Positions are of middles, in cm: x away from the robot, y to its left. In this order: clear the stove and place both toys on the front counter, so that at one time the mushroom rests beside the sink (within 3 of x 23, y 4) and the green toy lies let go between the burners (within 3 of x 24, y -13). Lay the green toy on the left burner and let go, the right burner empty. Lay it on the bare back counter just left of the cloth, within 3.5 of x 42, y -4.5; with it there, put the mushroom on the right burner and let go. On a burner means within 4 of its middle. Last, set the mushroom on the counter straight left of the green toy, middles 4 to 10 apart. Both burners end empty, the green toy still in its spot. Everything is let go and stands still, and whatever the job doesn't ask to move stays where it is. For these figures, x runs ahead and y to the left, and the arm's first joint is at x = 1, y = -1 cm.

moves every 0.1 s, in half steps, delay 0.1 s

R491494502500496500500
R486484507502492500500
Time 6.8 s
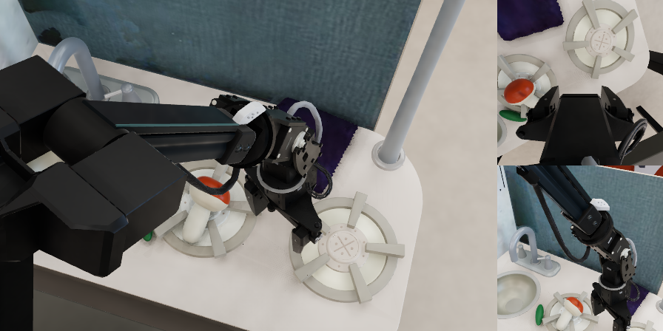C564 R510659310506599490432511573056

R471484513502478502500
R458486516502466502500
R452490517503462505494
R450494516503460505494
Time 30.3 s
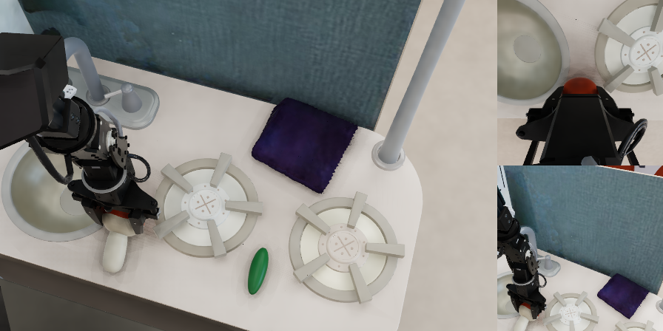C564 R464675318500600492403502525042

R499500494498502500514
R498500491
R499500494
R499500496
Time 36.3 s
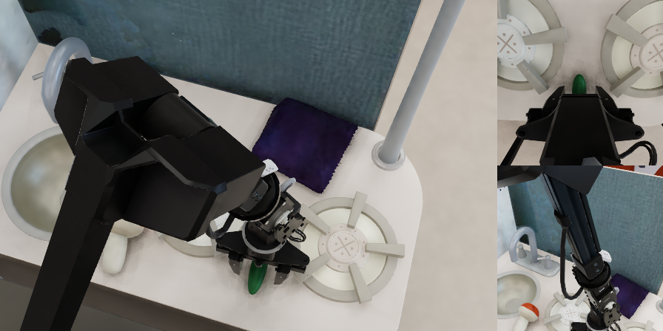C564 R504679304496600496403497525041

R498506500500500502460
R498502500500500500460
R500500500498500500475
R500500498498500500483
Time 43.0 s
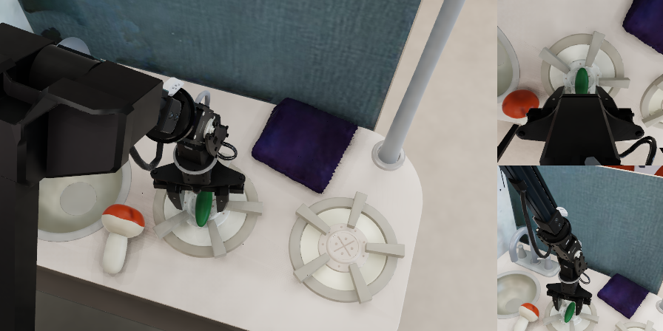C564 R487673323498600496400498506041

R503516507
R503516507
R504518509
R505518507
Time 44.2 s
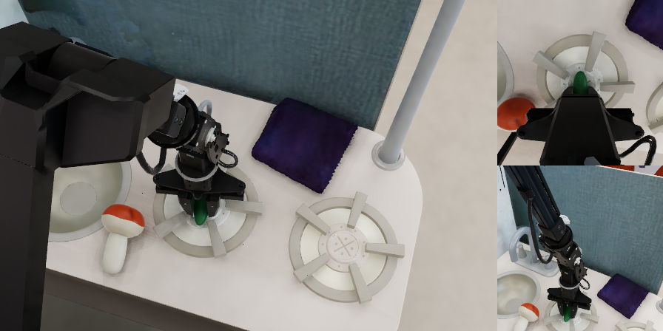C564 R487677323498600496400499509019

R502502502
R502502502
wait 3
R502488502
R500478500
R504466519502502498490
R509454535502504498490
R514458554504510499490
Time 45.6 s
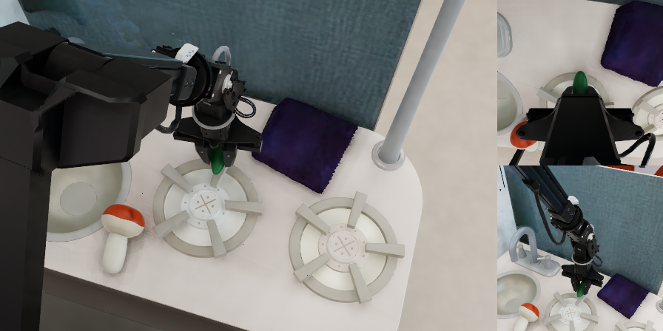C564 R492670338501600503402501518019

R506506552502510500490
R505512546502508500490
R503516537500506500490
R501514525
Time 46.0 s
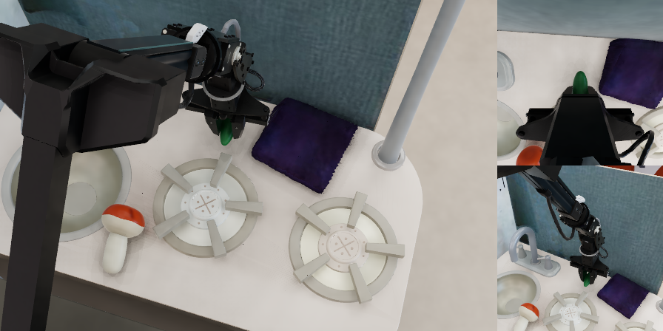C564 R495673348502600506403501524019

R497514514498502502490
R495514507
R495514503
R495510505500502500490
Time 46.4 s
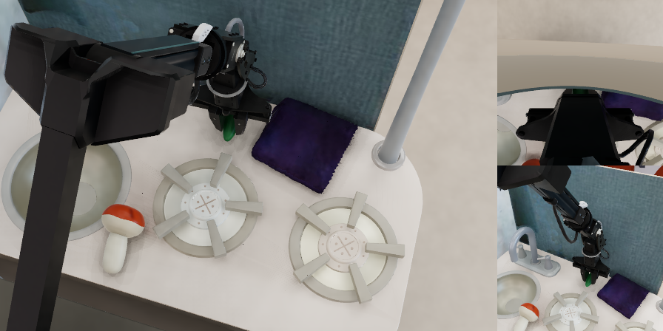C564 R495677351502600505403501525019

R495504503
R495504503
R495506503
R495508503
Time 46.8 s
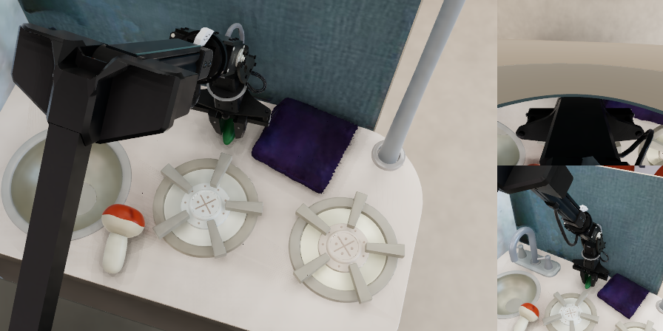C564 R495679351502600505403500526019

R496502501500500500518
R496498501498500500518
R494498501498500502514
R496496501
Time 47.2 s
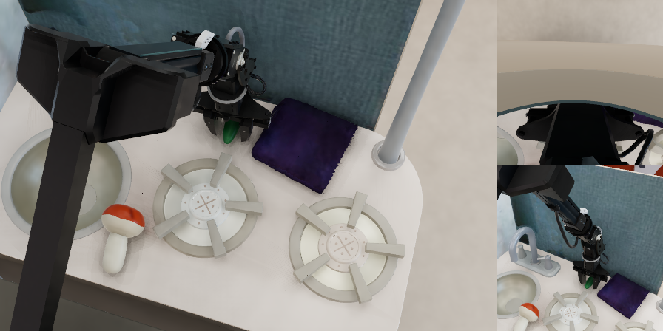C564 R495680351502600505404500526034

R496494501
R496494499
R496494499
R498494500
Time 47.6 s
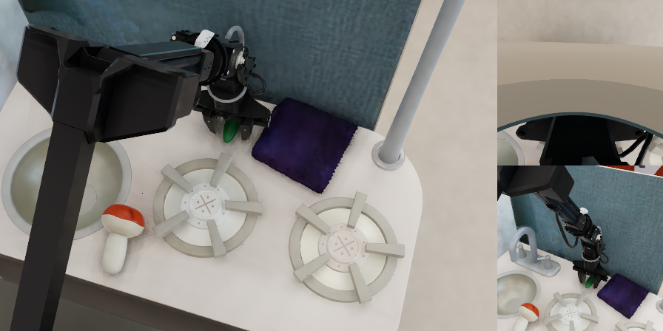C564 R495680352502600506403500526035

R498496500
hold
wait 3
R500490500
R498480498
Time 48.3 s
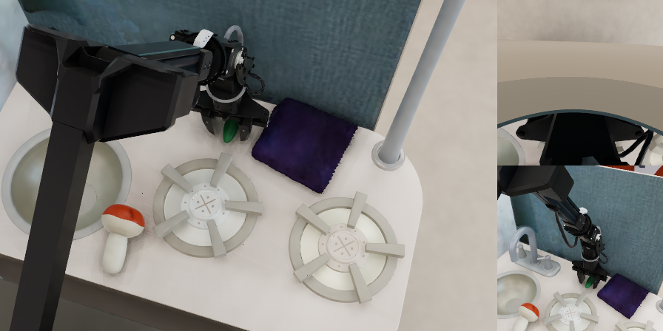C564 R495680351502600505403500526035

R490468490
R483458482
R473464470498502500508
R466472465498502500508
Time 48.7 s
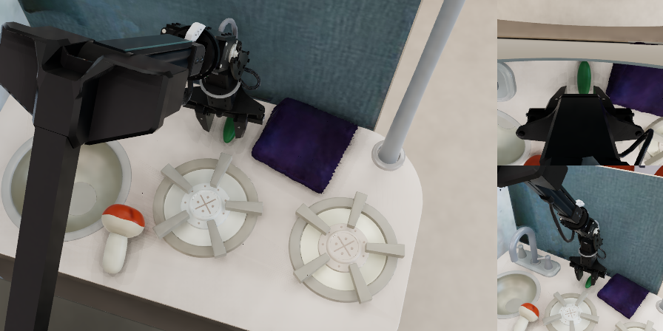C564 R492675349501600504403500526037

R463478462498502502511
R463480462498502500507
R461482462498502500510
R459486459498500500507
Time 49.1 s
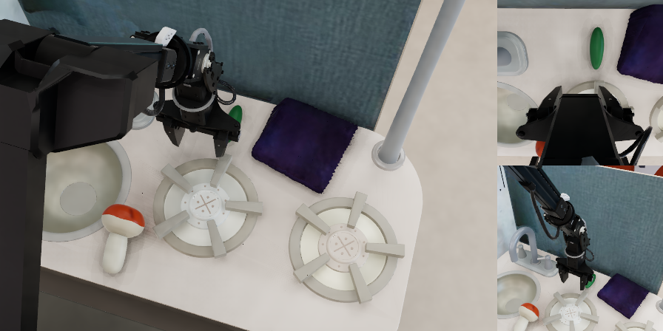C564 R485671341500600499404500529050

R459488459500500500505
R463490462500500500500
R473492472
R477492481500500500500
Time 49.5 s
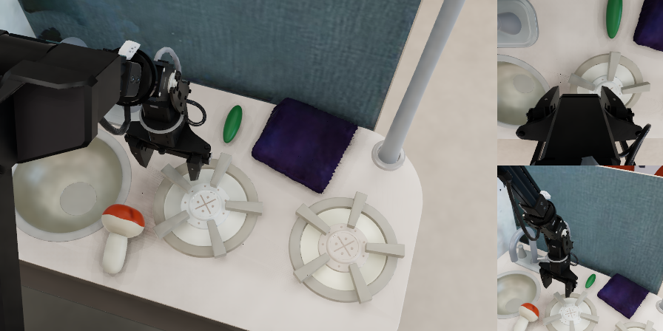C564 R477669333499600497404500529056

R481496482
R483496484
R487496485
R490496490500500500500
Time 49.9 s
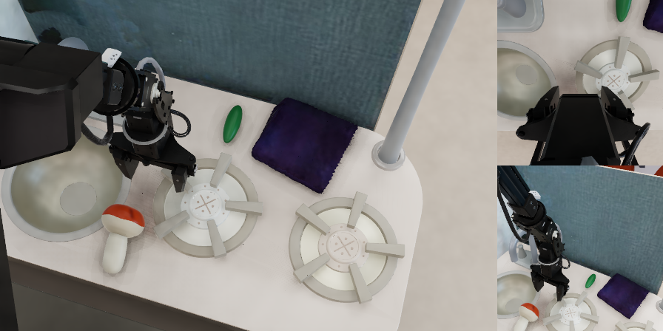C564 R474669329499600496404500529056

R491496492
R490498490
R488498487
R491498492
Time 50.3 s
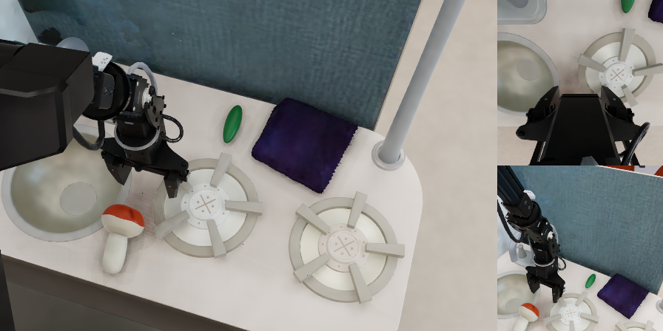C564 R472669327499600495404500529056

R496498497
hold
hold
hold
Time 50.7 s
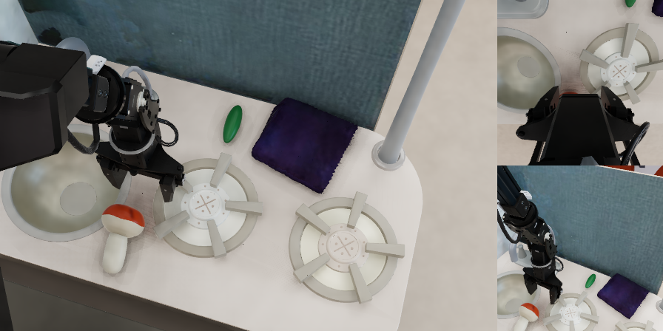C564 R471668326499600495404500529056

hold
hold
hold
R500490500
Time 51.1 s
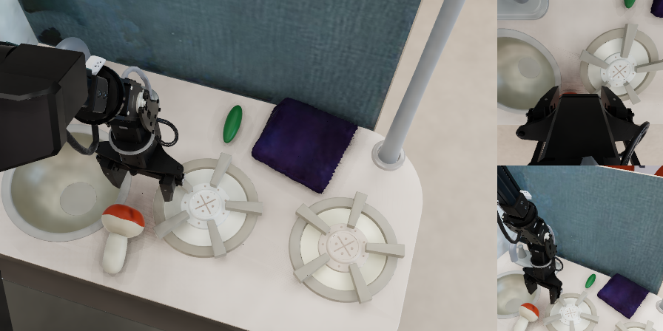C564 R471668326499600495404500529056

R500480500
R490478488
R481482474496502499500
R473504464494500501500
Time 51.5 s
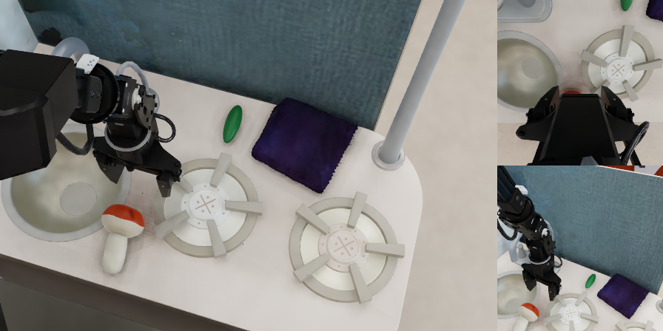C564 R470665325499600498405500530056

R470522465494498501500
R481522474494498501500
R487524483
R493530486496500499500
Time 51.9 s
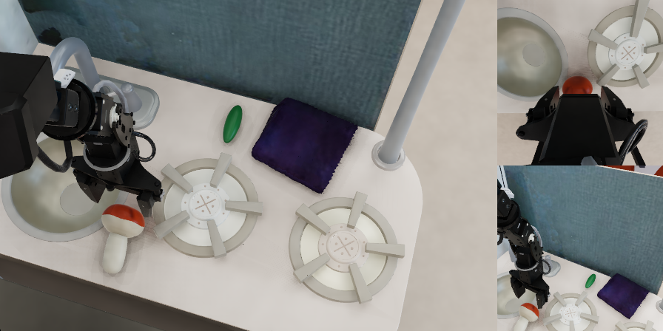C564 R466667321499600496405500530056

R491532482494502501500
R495528487
R498524491
R499522494
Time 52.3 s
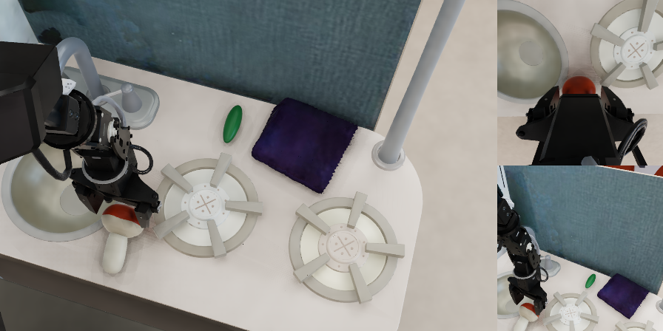C564 R465671319499600495405501530056

R499520494
R499520494
R499522494
R499518496
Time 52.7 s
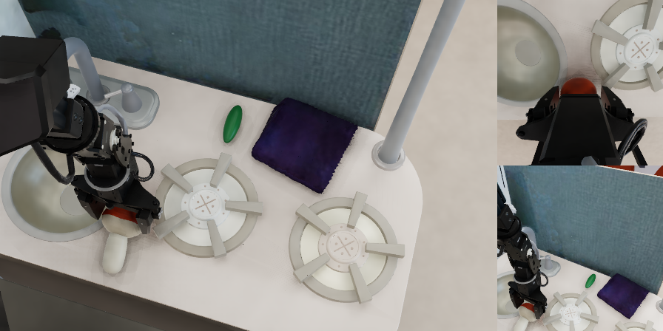C564 R464674318499600494405501530056

R500510498496500499460
R500506500498500500460
R498506498498498500460
R500506498498498500460
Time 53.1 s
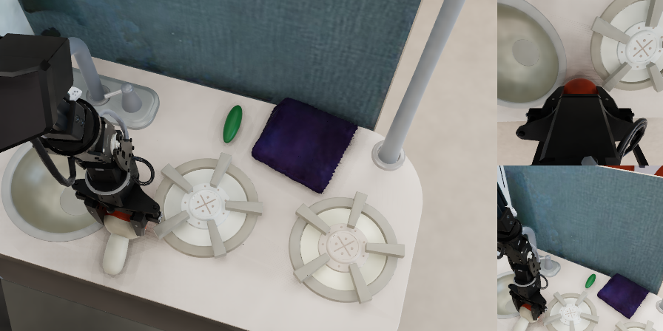C564 R464675318499600494405501531041

R500506498498498500460
R501504496498500500460
hold
hold
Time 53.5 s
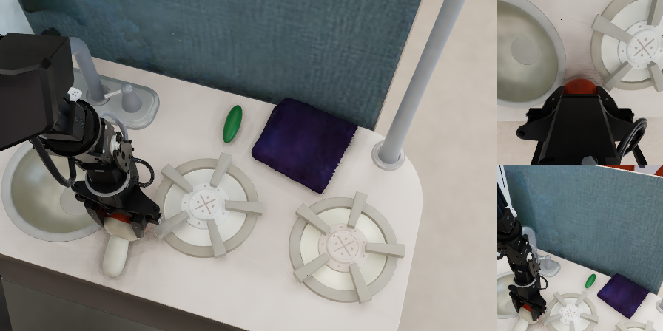C564 R464676317499600493405502531041

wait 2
R500488500
R502476502
R518462504
R534454505
R553454502
R567462499504502499490
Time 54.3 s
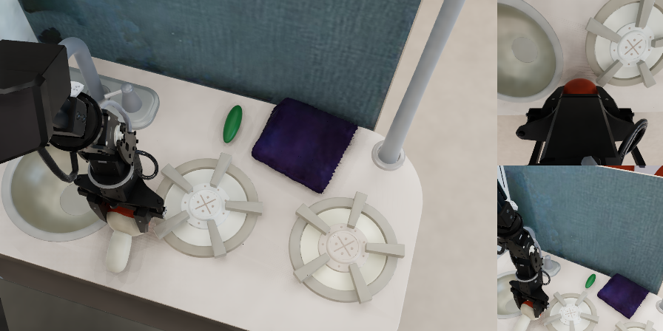C564 R467671317499600492405502530042

R574468496506504499490
R576472495506504499490
R576476495504506499490
R576480495504506499490
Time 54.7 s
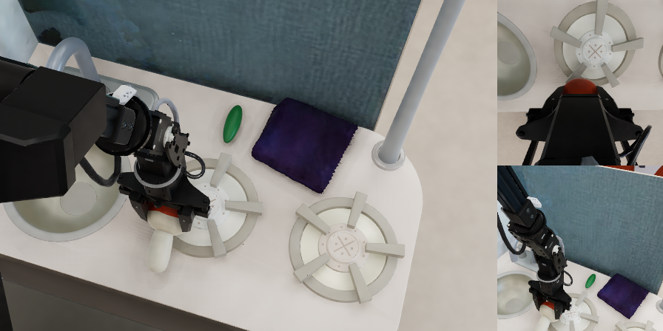C564 R480667315499600493405501530042

R580482500505504497490
R580482498505504497490
R580486496504504499490
R579490491
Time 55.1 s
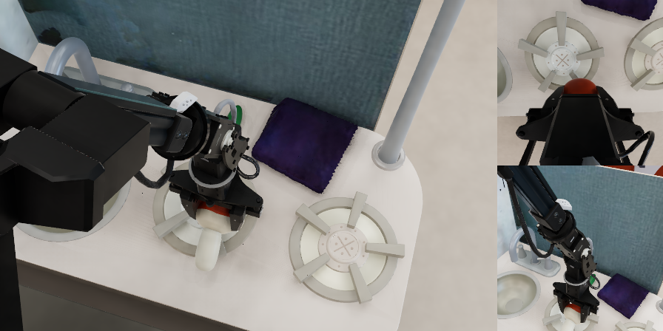C564 R494664315500600496405501531042

R579490493504506499490
R577496491504506499490
R575500491
R576502489
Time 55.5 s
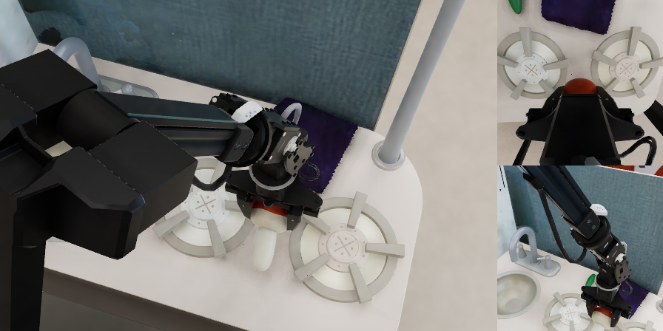C564 R509663315502600498405503531042

R575506491504506501490
R571510492504506501490
R544506493
R536510495
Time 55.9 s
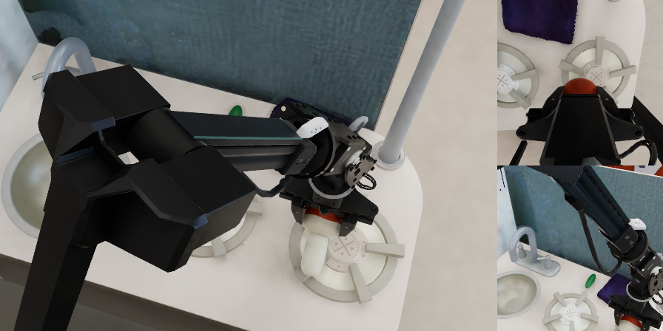C564 R522665313503600500406503533042

R533512496
R533514496504502501490
R524516495
R515516499
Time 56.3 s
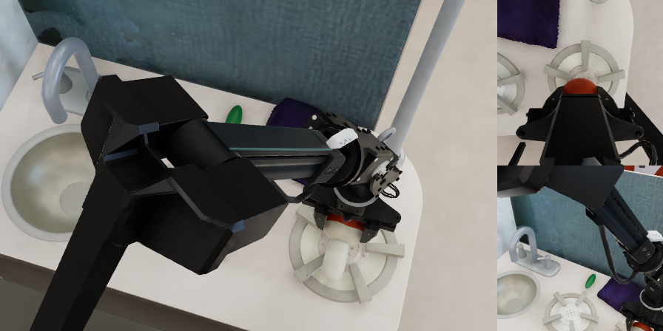C564 R528668313502600500406502534041

R510514502
R511510504
R509504504
R507506504
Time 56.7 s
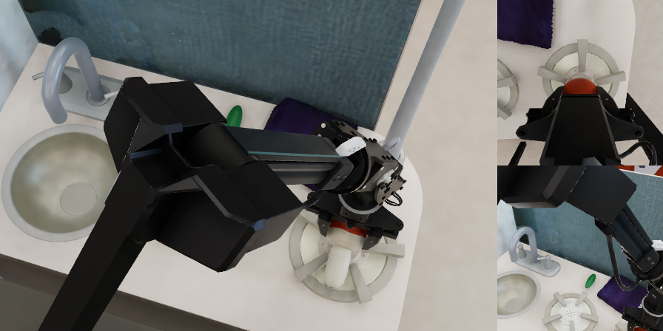C564 R529671312501600499406501534041

R506510501
R505512503
R505506503
R505498503502500500516
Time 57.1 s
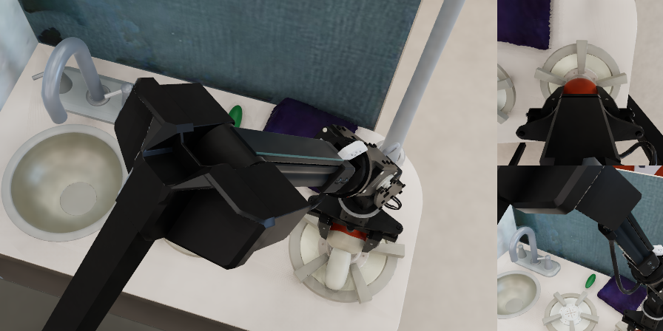C564 R529673312501600499406501534041

R504498503502500500516
R504498501502500500514
hold
R504498501
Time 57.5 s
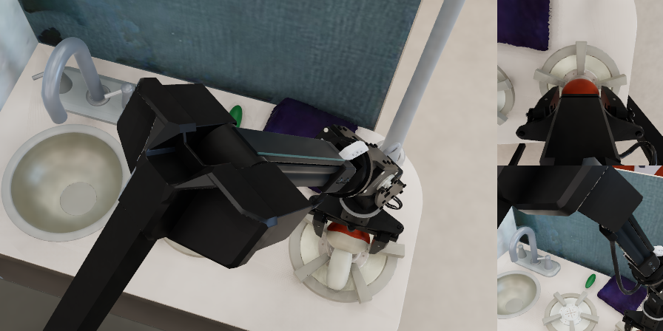C564 R529673312501600499406501534056

R504498501
R502498502
hold
hold
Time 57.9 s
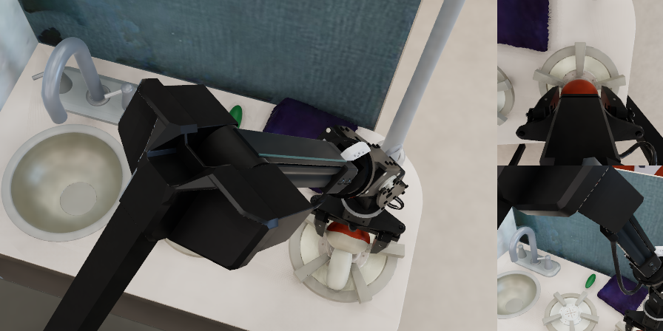C564 R530673313501600500406501534056

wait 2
R500486500
R500474500
R496458489502502498500
R492442480
R487436463504500499500
R481440453506500499500
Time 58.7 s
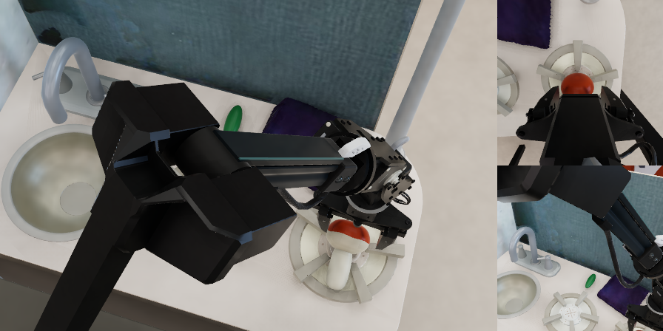C564 R530666311502600502406502534056

R476450446506500501500
R480456445506502499500
R486472458
R491482474
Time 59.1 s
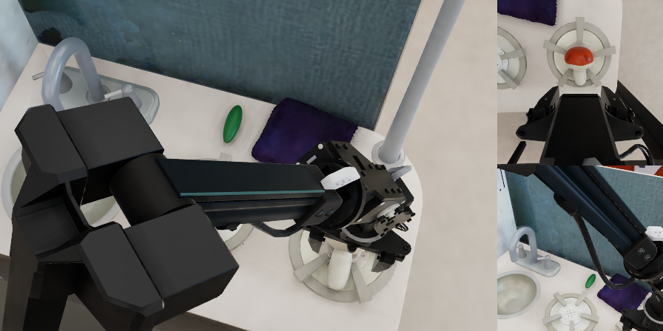C564 R526657302502600506406500534056

R491490484
R491492486
R492494490
R495496495
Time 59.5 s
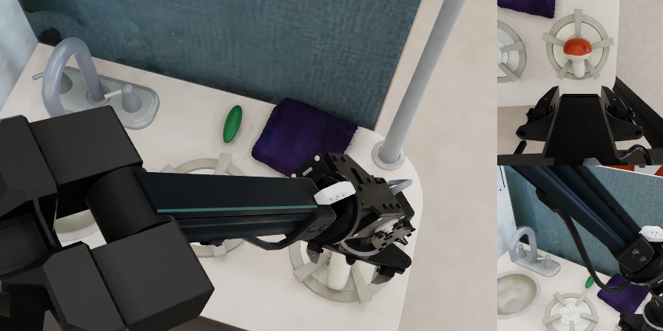C564 R526655299502600507406500534056

R495496497
R495498497
R495498497
R494498499
hold
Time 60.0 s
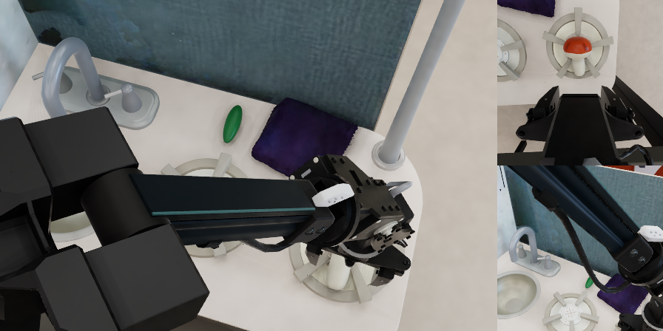C564 R525655298502600507406500534056

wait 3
R500506508
R505512517500498500500
R510522533
R514532544500496498500
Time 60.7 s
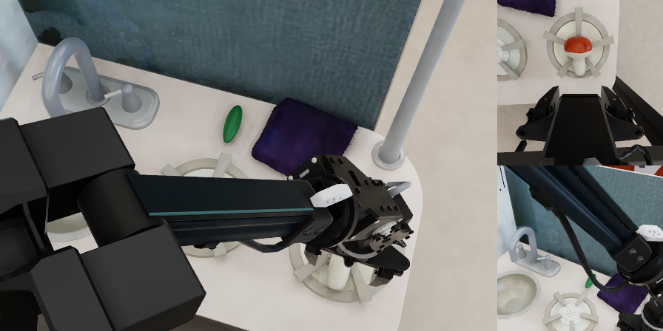C564 R525655299502600507406500534056

R516544554
R516546552500496498500
R511534535
R509532526
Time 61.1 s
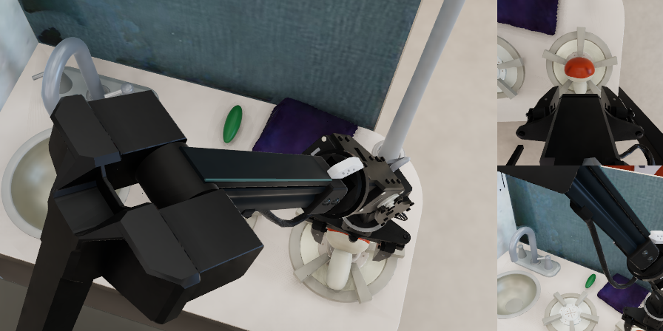C564 R528662307502600507405500531056

R510534522500498498500
R510534522
R505532515
R506526511
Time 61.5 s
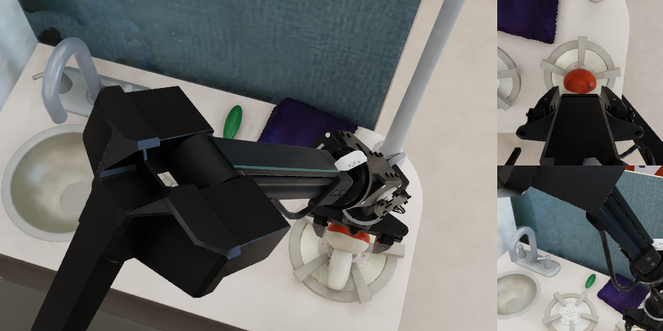C564 R529667311502600507405500530056

R504522509
R504520509
R505516507
R505516507
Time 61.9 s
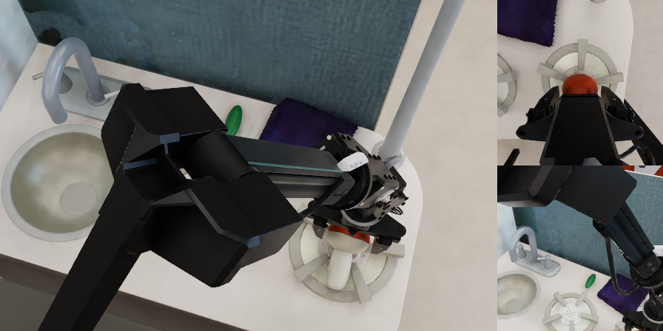C564 R529670311502600507404500530056

R505516507
R503518507
R503514507500500500460
R505508507500500498460
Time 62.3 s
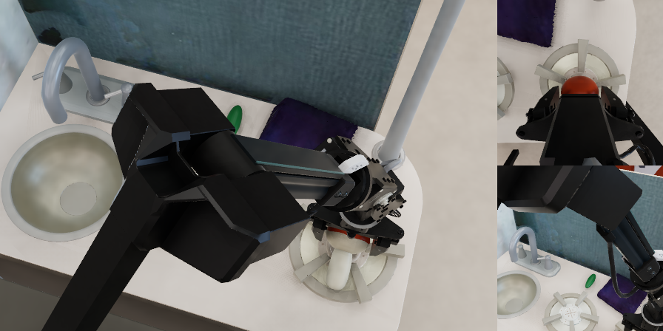C564 R529673312502600507404500530044

R505504505500502498460
R503506505500502498460
R503504505500500498460
R503504505500500498460
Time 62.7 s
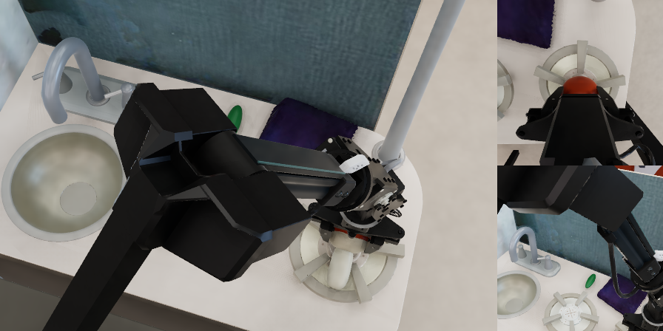C564 R529673312503600507405501530041

R501504504
R501502504
hold
hold
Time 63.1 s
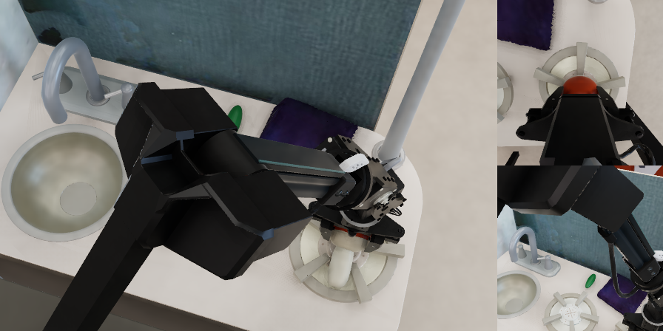C564 R530673312503600507405501530041

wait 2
R498488500
R496476499
R485462511
R471456521
R458456535
